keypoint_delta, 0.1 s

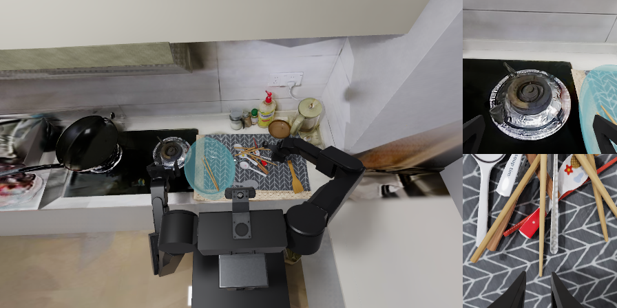R 213 1219 645, -26 96 10, 36 0 93, 22. L -340 1099 562, -4 37 93, 100 -3 5, 100. Camera 1298, -1 88 48, 100 2 0

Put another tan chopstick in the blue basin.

R497511503499501493502501502 L500500500496500500505500501
